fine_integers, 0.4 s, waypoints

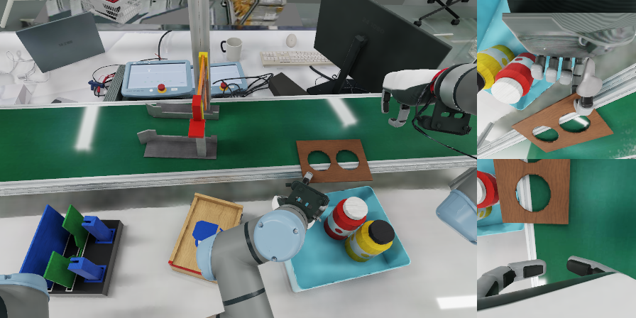R 654 -418 322, 1 1 -100, 100 3 1, 22, tips -26 100 205, -24 140 209, -33 93 138, -54 91 136, -77 93 132. L 557 -232 179, 87 -48 8, 6 -5 -100, 2, tips 4 119 189, 7 137 191, 21 107 130, 41 110 127, 63 116 119. Camera 182 11 825, 56 -6 -83, -4 -100 5
65378,-41837,32170,21834,22552,160,2186,-2619,10025,20534,-2410,14011,20903,-3329,9301,13778,-5406,9083,13611,-7693,9320,13187,55702,-23211,17859,-8984,14891,-16294,249,391,11859,18912,722,13743,19141,2074,10657,13042,4127,10950,12667,6268,11561,11908

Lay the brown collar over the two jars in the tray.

65363,-41891,32195,21855,22505,104,2778,-2600,10166,20455,-2389,13884,20847,-3330,9300,13791,-5408,9081,13629,-7692,9321,13183,55095,-23388,20259,-9020,14815,-16327,0,391,11859,18911,722,13741,19140,2068,10658,13016,4125,10950,12660,6262,11561,11887
